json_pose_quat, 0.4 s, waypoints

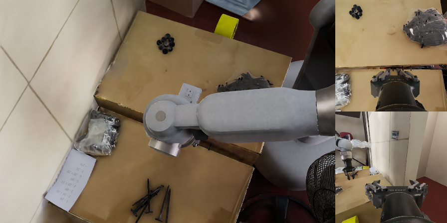R 422 -329 197, 93 28 -25, 29 -96 1, 102. L 569 76 23, -21 -21 -96, -69 72 -1, 21. Camera 744 373 961, -16 -37 -92, -92 40 0
{"right": {"position": [0.422, -0.329, 0.197], "rotation": [0.086, -0.781, -0.117, -0.607], "gripper": 0.102}, "left": {"position": [0.569, 0.076, 0.023], "rotation": [0.137, 0.370, -0.917, 0.059], "gripper": 0.021}}

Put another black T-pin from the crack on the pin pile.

{"left": {"position": [0.565, 0.072, -0.006], "rotation": [0.137, 0.369, -0.917, 0.058], "gripper": 0.022}}
